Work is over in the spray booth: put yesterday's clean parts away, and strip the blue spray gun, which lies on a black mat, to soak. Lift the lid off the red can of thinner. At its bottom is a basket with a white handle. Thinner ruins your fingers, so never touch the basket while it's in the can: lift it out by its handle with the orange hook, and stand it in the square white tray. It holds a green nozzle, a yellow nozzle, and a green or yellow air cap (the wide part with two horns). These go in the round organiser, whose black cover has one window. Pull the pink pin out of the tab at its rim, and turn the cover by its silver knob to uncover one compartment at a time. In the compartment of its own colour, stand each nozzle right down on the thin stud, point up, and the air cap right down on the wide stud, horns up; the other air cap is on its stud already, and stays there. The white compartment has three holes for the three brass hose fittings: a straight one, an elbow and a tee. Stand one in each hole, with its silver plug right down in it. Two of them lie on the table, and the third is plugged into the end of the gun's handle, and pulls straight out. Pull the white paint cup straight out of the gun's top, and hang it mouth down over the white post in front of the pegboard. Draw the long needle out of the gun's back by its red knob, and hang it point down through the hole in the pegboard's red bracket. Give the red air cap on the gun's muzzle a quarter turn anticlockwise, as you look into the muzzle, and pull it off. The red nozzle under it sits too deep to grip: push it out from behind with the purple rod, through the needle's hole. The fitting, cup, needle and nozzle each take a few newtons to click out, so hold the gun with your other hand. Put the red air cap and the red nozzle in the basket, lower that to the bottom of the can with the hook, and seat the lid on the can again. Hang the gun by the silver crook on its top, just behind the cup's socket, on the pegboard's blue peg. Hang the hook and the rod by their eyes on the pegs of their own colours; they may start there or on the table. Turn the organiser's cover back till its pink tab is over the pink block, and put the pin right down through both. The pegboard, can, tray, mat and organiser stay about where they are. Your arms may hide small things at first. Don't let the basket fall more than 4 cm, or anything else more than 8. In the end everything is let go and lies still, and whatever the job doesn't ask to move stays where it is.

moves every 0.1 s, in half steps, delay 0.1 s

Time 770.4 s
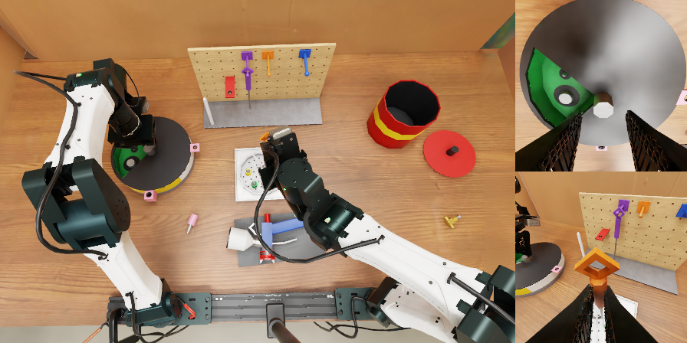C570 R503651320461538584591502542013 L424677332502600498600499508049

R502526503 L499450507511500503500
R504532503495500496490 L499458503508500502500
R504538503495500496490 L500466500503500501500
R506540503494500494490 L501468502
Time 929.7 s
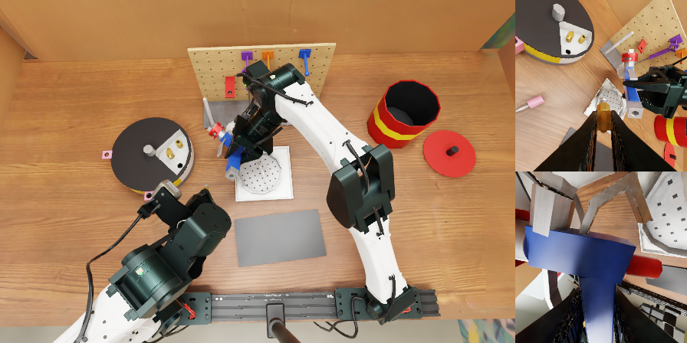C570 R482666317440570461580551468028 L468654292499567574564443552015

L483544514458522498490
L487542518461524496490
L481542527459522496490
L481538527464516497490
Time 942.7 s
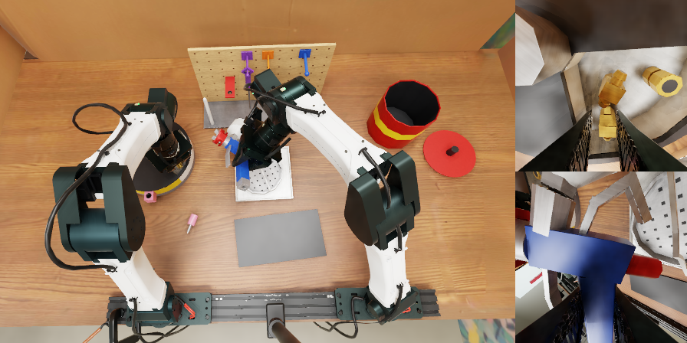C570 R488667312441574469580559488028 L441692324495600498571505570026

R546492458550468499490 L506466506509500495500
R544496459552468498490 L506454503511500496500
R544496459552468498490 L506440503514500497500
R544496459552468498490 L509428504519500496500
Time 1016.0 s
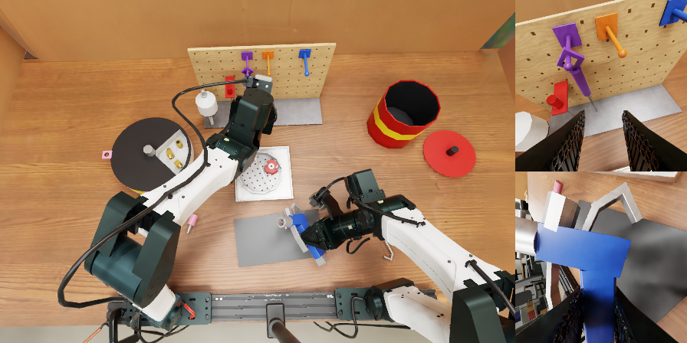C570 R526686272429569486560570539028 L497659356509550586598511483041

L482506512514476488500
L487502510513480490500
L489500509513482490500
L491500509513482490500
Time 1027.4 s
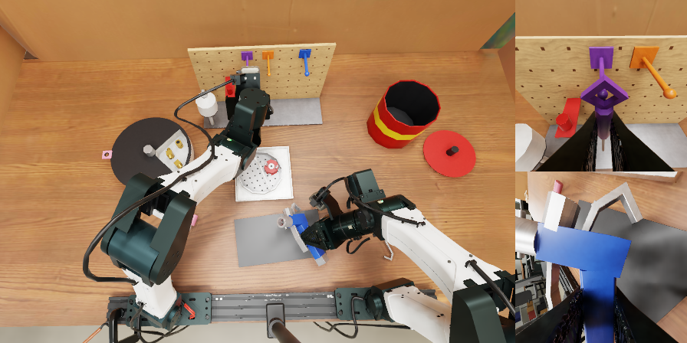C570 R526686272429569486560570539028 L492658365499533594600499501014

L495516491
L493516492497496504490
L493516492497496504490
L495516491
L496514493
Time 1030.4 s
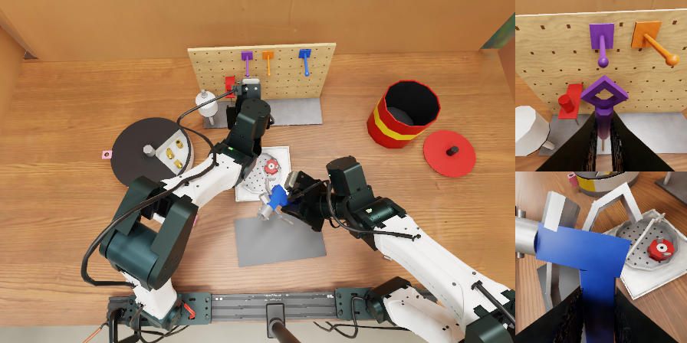C570 R515677292429567520536511592028 L492663360498537593600502501013

R492510523542484488490 L494414439509506492490
R496512521537486488490 L492410440509508492490
R496514518533486489490 L496420443508510493490
R495512516533488489490 L497430442507514496490
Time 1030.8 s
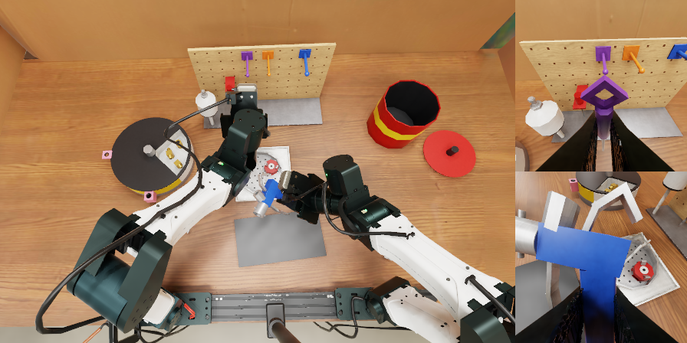C570 R512675297427563528528490595028 L491651350502533595600500498013

R494510517533488489490 L499432441505516497490
R493510516531488490490 L500434443503516498490
R494510517531488490490 L503430443505516497490
R492508518533488489490 L502430442505518497490
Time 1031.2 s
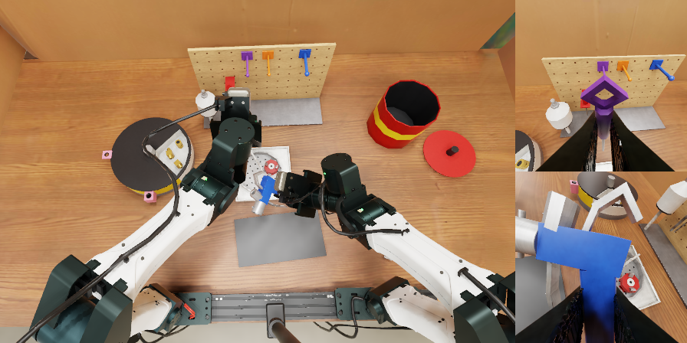C570 R510674301426558533521473594028 L489640340507530595600498493013

R492508518532488491490 L502434442505518497490
R493506520532490491490 L503432443508516498490
R496504521532492491490 L505430447508516498490
R496504521530492492490 L503430448506516499490
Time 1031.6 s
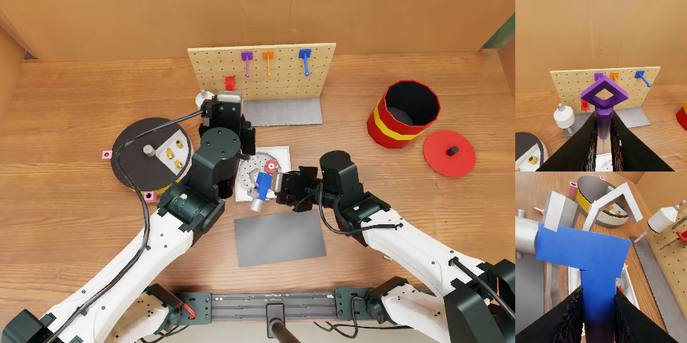C570 R507672305424553538514456589028 L488628331514526596599495486013

R498506517523494492490 L504444461506514499490
R496504521527492492490 L505446463506514499490
R490494531539490492490 L505448460506512499490
R484484541547486494490 L506456469503510498490
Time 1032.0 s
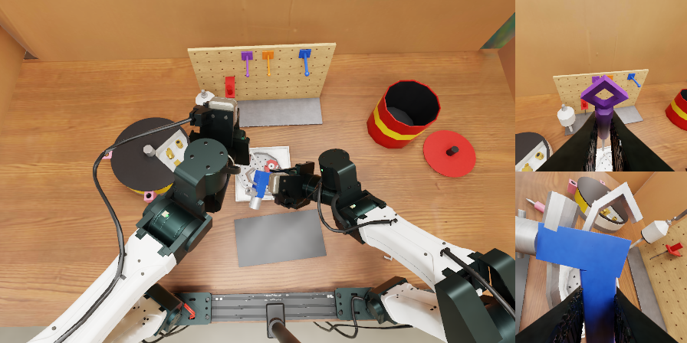C570 R506671309422548541508443582028 L487622324519525595598496481013

R482482542549484493490 L506462483505508497490
R479474544552482494490 L507472496503506498490
R478464551555482497490 L509474500503506498490
R479460553556482498490 L506474499503504498490
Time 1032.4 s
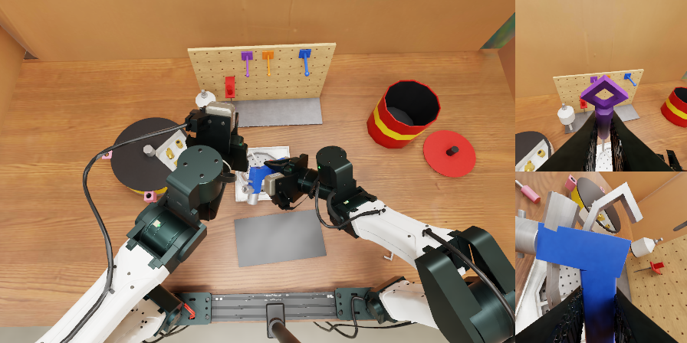C570 R502669314419539543499425566028 L487620321521524595598495479013

R481468547554482495490 L506474499503504498490
R481474543552482494490 L504476500506504499490
R478472542554482495490 L504480500
R479472544555484497490 L503490501
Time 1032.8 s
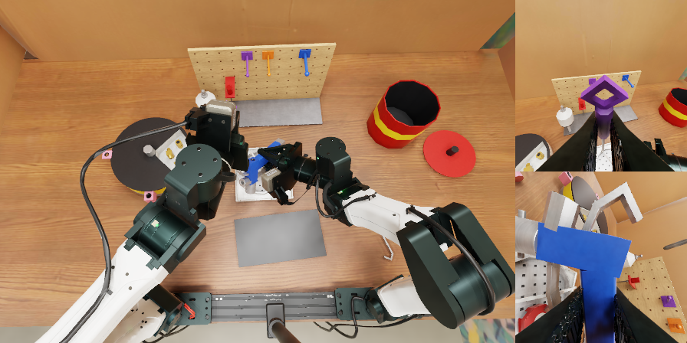C570 R499666321414528543492411544028 L487618321523524594597495478013

R481472543553484496490 L500490500
R482474542553484496490 L500492500
R482474542553484496490 L498494501
R481474543553484496490
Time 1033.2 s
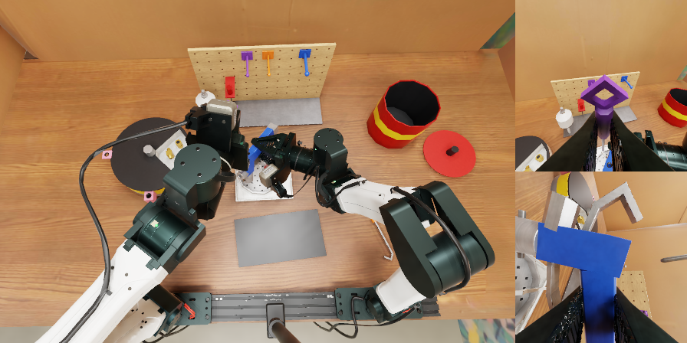C570 R495663326410518539488402518028 L488617321524523594597496477013

R482476542553484496490
R483482539551484497490
R484490537548486496490
R493520520530492497490
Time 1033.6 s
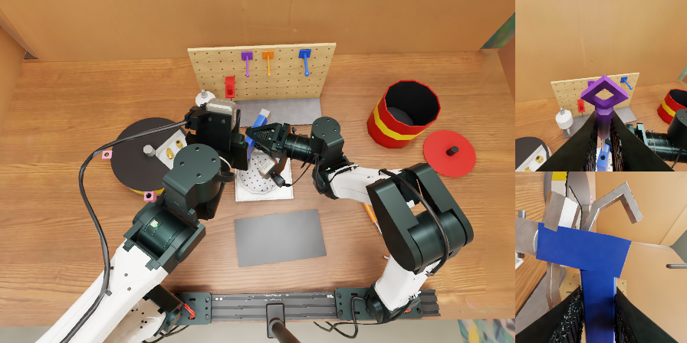C570 R492661332406510533487401492028 L488617321524522595597496477013

R499540507517498497490
R504552500505502497490
R505546502
R507544501498506497490
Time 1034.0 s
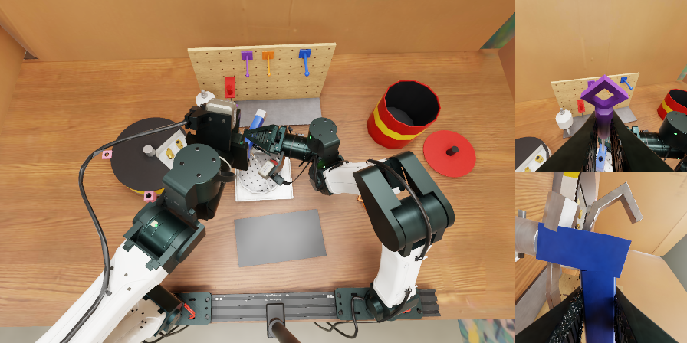C570 R491666333405507529487403482028 L488617321524522595597496477013

R507544501496506497490
R507544501496506497490
R507542501496506497490
R508524502497506499490
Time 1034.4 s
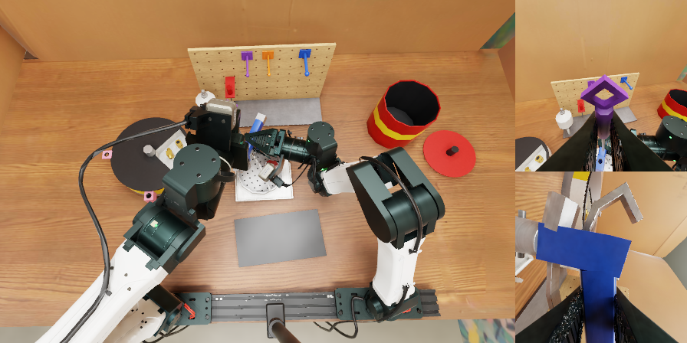C570 R491670333405508529486403481028 L488617321524522595597496477013

R508508502500508500490
R509498504503508501490
R509494504503508501490
R509494504503508501490
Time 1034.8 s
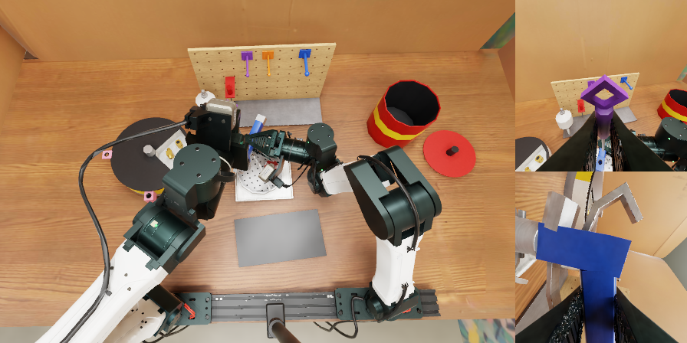C570 R491671333404507528487403481028 L488617321524522595597496477013

R509496504502508499490
R509496504502508499490
R509496504500508500490
R509496504500508500490
R509496504500508500490
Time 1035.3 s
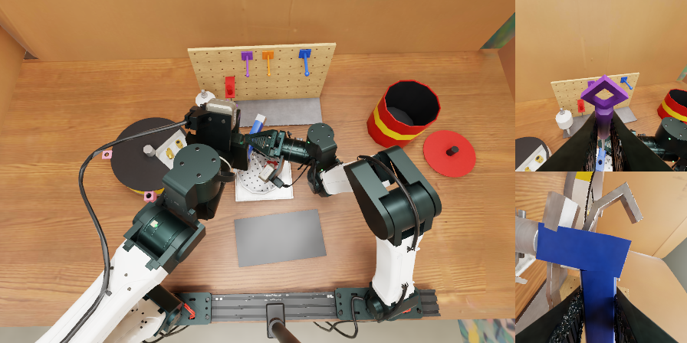C570 R491671332404507528487403480028 L488617321524522595597496477013

R508492507501508502490
R507488508503506501490
R504488507503506501490
R503488505
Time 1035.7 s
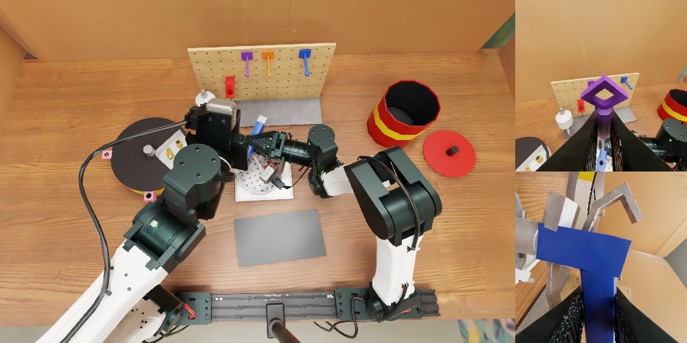C570 R492672332405508530486403481028 L488617321524522595597496477013

R501490502
R498494501
hold
hold
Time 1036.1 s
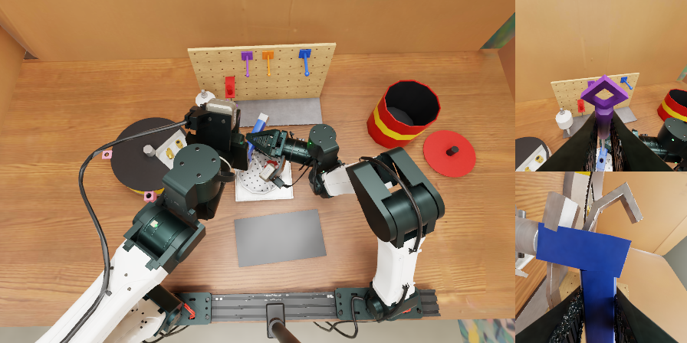C570 R492670333405507532486403480028 L488617321524522595597496477013

L499516498497500502490
L499530498495500503490
L499556498495500503490
L498586497495500503490
L500622500484500509490
L505630504477500515490
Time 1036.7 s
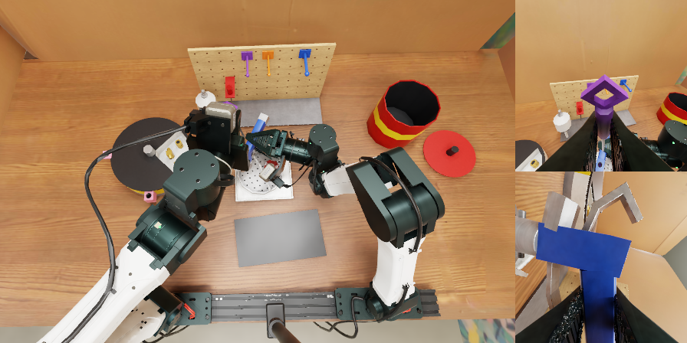C570 R492670333406507532486403480028 L488620321524519595597494477013

L508616509477500515490
L507610508477500515490
L503602505478498514490
L501584502482498512490
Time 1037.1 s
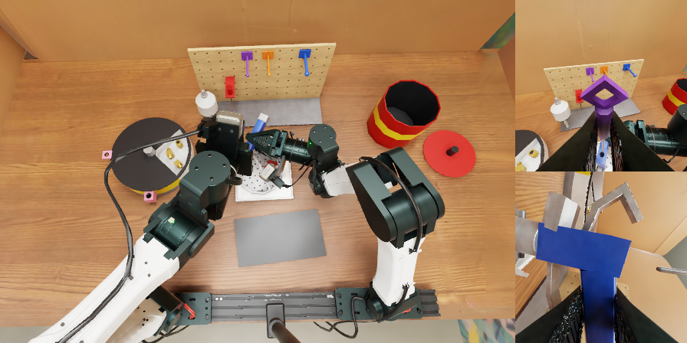C570 R492670333406507532486403480028 L489631323523527594597497477013

L500544500490498506490
L499508498498498501490
L498506497
L498508497
L498508497
L498508497
L499508498
L499508498
L499508498
L497508499
L497508499
L497508499
L497508499
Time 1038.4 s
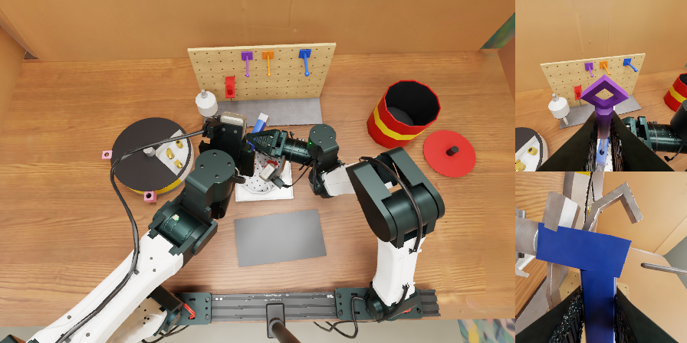C570 R492670333406507532486403480028 L490633323523529593597498477013

L497508499
L497508499
L497508499
L499508498
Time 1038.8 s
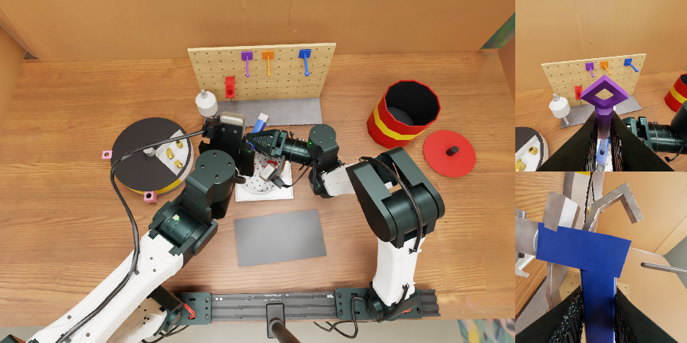C570 R492670333406507532486403480028 L490633323522528593597498477013

L498514501497500502490
L497522504495500503490
L499528507494500506490
L500534509492500507490
L503540510491500508490
L503542510491500508490
L502536508492500507490
L501534506492500507490
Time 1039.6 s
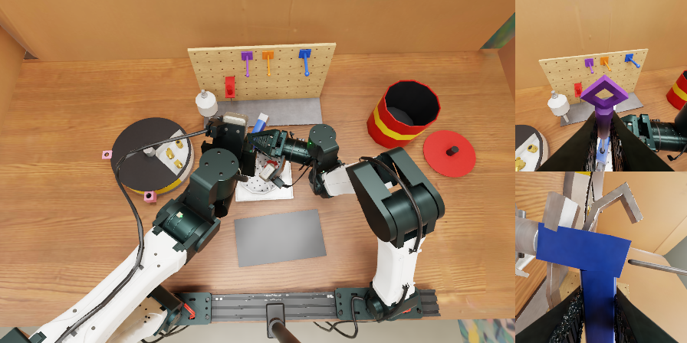C570 R492670333406507532486403480028 L490636324522531593597499477013

L501536506492500507490
L499534507492500507490
L499532507492500507490
L498526505494500506490
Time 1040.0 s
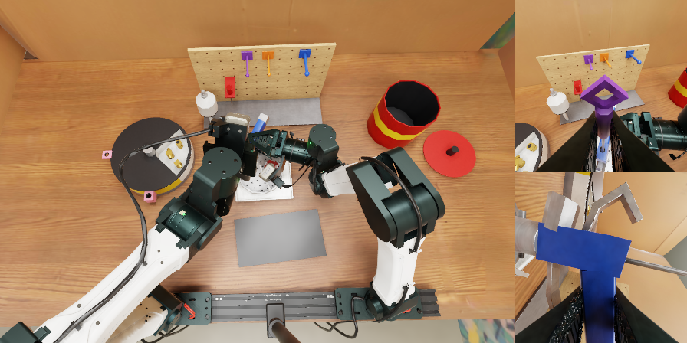C570 R492670333406508532486403480028 L490638325521533592597500478013

L500524504496502505490
L500524504496502505490
L500524504496502505490
L503520501496502505490
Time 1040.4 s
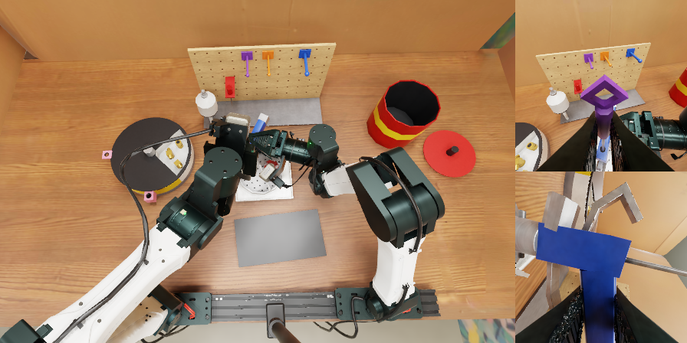C570 R492670333406508532486403481028 L490639325521534592597501478013

L503512501
L500506500
L500506500
L500504500
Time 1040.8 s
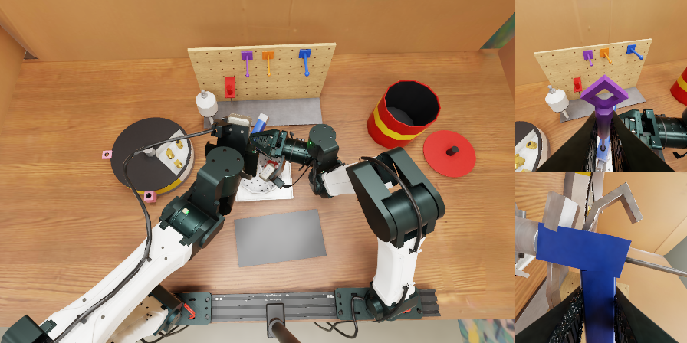C570 R492670333405508532486403481028 L491640325521535591597501477013

L498504501
hold
hold
hold
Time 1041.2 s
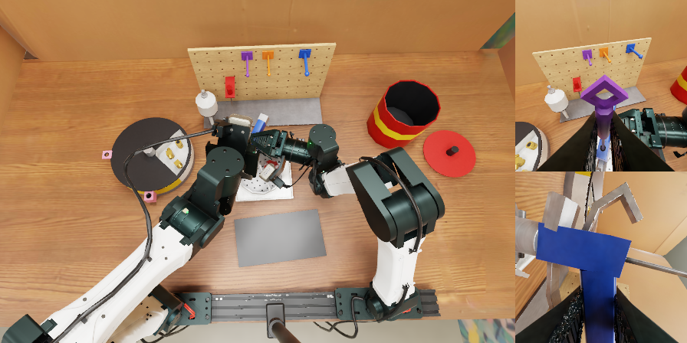C570 R492670333405508532486403481028 L491641325521535591597502477013

L494510501501500497508
L492518502
L494526501500500496500
L495528503
L497534502
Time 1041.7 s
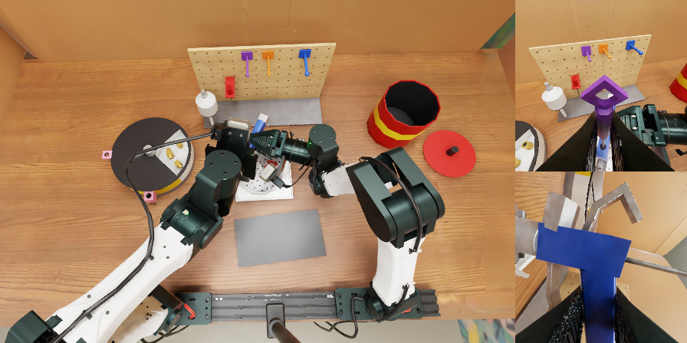C570 R492670333405508532486403481028 L490644325523535591597501476014

L497536502
L497530502
L497526502
L497522502
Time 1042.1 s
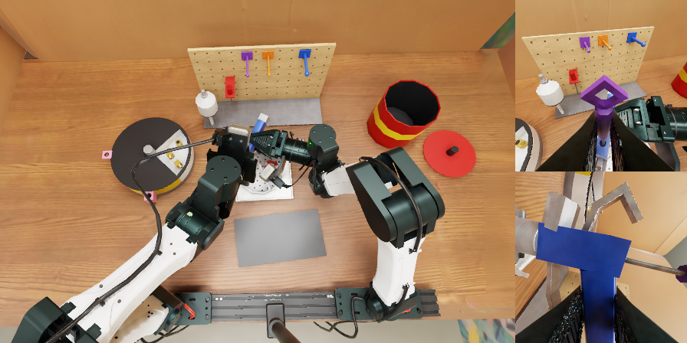C570 R492670333406508532486403481028 L490650325523535591597500475014

L497522502
L498528501
L497534499
L497534499
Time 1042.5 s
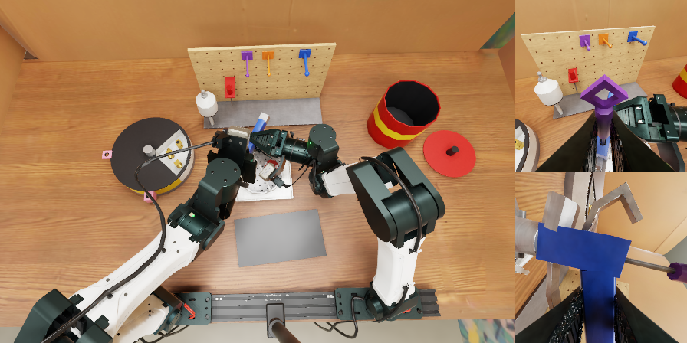C570 R492670334406508533485403480028 L490652325523533591597499476014

L497530499
L497522499
L499518498500500500500
L499518498
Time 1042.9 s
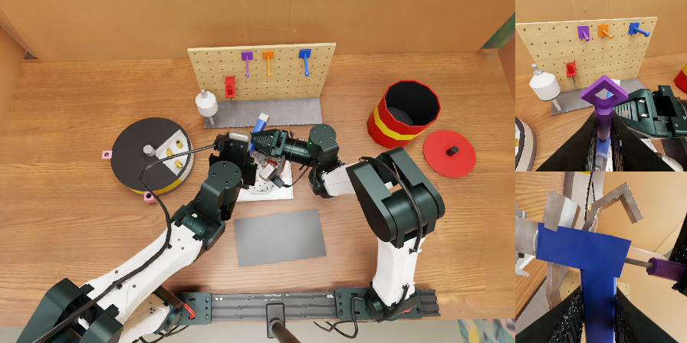C570 R492670333406508532485403481028 L490656325524534591597499475014

L501522497
L501520497
L501510497
hold
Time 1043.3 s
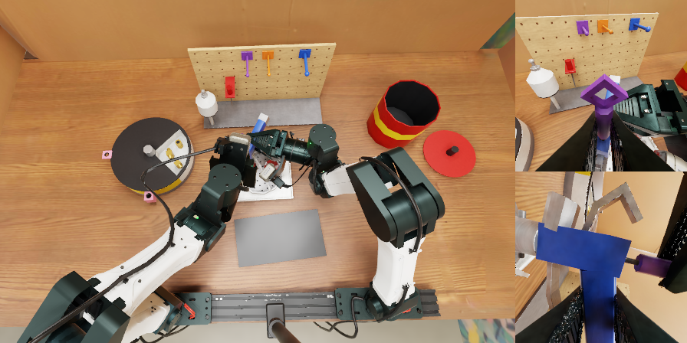C570 R492670333405508532486403481028 L490659325524534591597499475014

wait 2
L505476502503500498500
L510452506510500494500
L508442507510500494500
L506434506510500494500
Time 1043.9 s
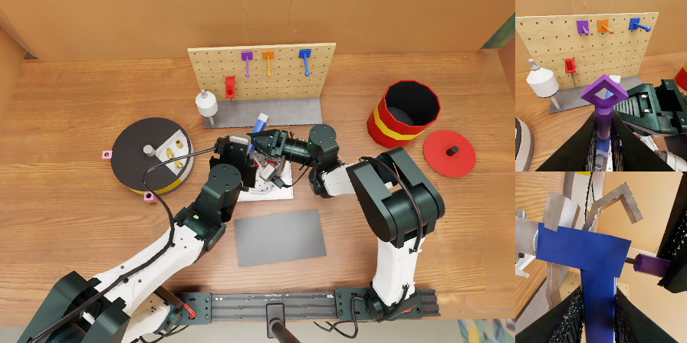C570 R492670333405508532486403481028 L490659325524534591597499475014

L504424507510498494500
L507414508512500493500
R505502504 L508396509516500491500
R505504504 L508380509517500490500
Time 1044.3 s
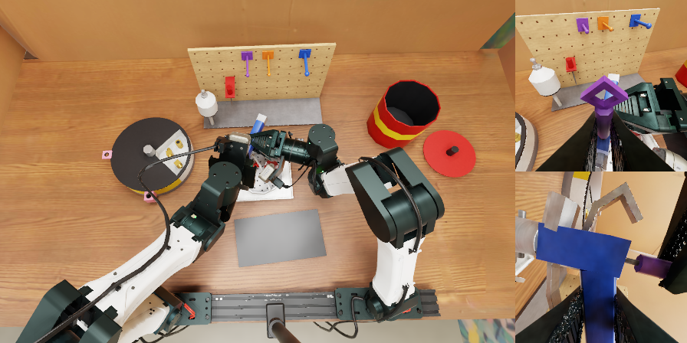C570 R491670332405507530487403480028 L490658324523538590597500475014

R505506504 L507368508517500490500
R506510506 L507362508519498489500
R506512506 L505356509521498488500
R505514504 L504354507523498487500
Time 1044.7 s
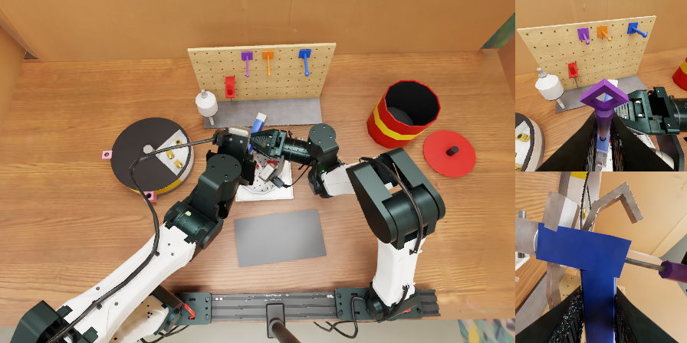C570 R491668332405506530487403479028 L490650324523540589597501474014

R504514503 L501352506523498487500
R503512496 L502360503520498487500
R501510493 L501372502518498488500
R497510490497494499490 L500382500516498488500
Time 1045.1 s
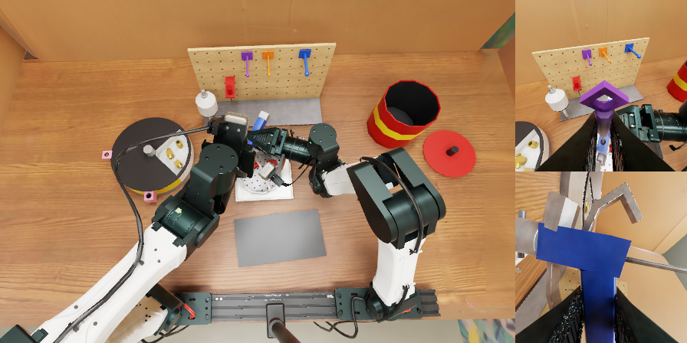C570 R492669334406507534486403479028 L490638324523537590597500475014

R496508489498494501490 L501410502513498490500
R496508489498494501490 L501432502511498491500
R497508490 L501450502510498494500
R497508490 L502456503509498495500
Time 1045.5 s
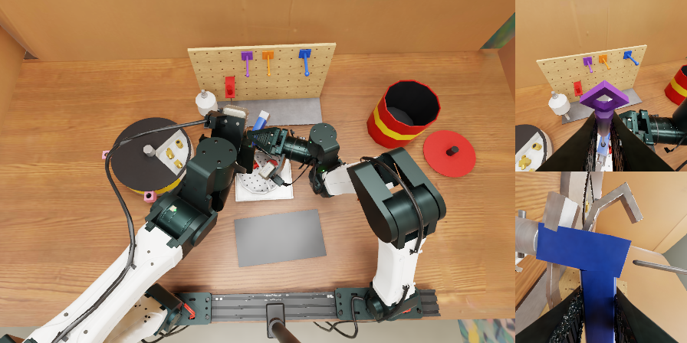C570 R492669334406507534486403479028 L490634324523537590597500475014

R497508490 L502462503507498496500
R498506492 L502468503507498496500
R497504495 L503472505505498497500
R498504497 L503472505505498497500
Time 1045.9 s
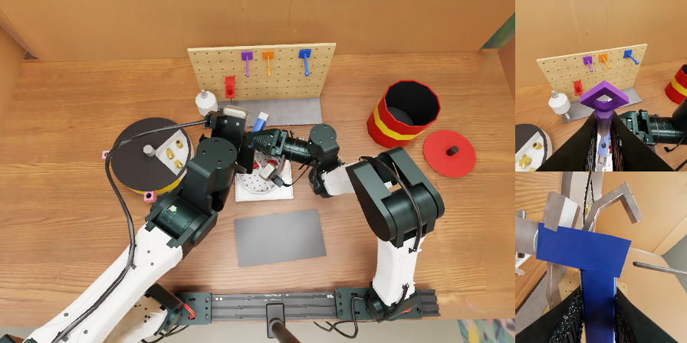C570 R492670334406506532486403479028 L490634324523537590597501475014

L503472505507498496500
L503468505507498496500
L502468503507498496500
L502468503507498496500
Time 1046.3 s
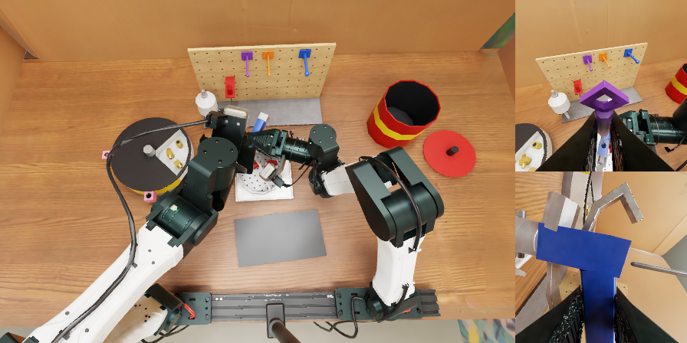C570 R492670334405506532486403479028 L490634324523538590597501475014

L502468503507498496500
L502468503507498496500
L502468503507500496500
L504474503504500495500
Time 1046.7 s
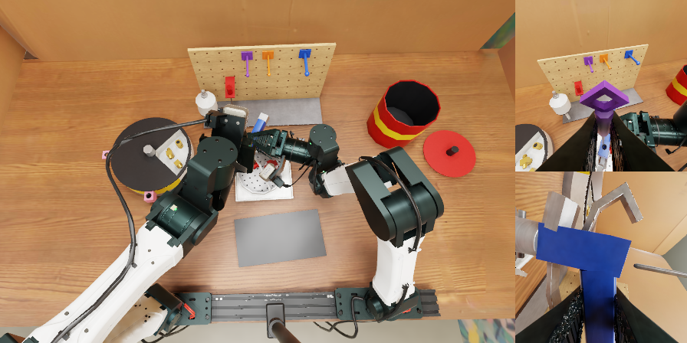C570 R492670333405507532486403480028 L490633325523537590597501475014

L503484501
L502492499
hold
hold
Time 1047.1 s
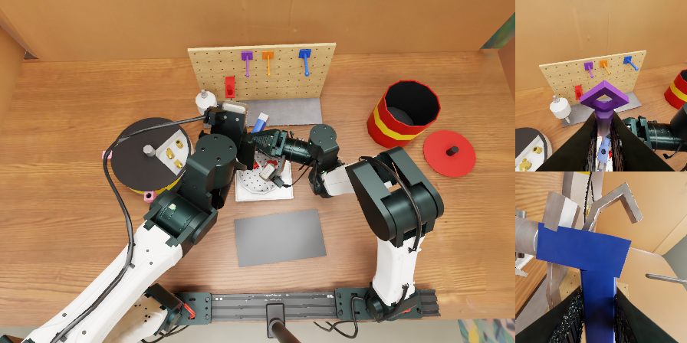C570 R492670333405507532486403480028 L490631325523535591597500475014

hold
L503512501497500502490
L506524506496500505490
L498516522493492504490
L489508538491484505490
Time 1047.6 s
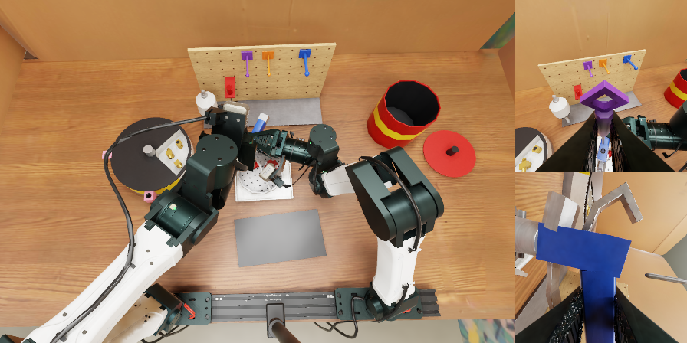C570 R492670333405507532486403480028 L490631325523536590597501475014

L485518554492478502490
L482536565493474499490
L476558568491472500490
L476566571491472500490
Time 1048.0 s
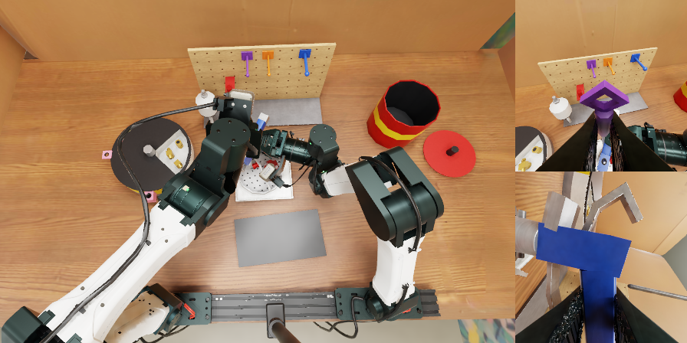C570 R492670333405507532486403480028 L491634333515540590598502483014

L479564569493474499490
L485566571496476500490
L486568570496478500490
L488568569496480500490
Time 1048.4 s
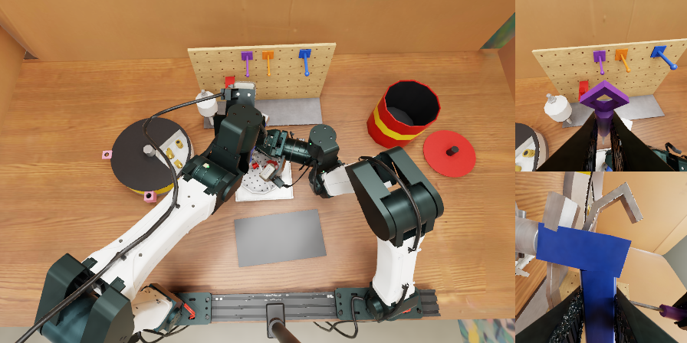C570 R492670333406507532486403480028 L491645343505543590600502493014

L486550549496484500490
L488546544497488499490
L489540543499488498490
L489544545498490501490
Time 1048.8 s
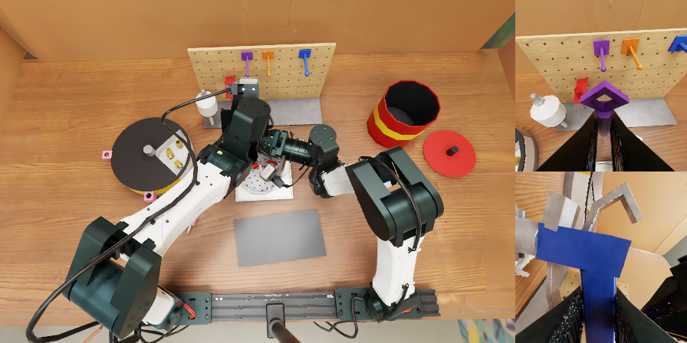C570 R492670333406507532486403480028 L492652350501545589600502498014

L488548539497490502490
L486542533498492501490
L486530524498492501490
L488522523500492500490
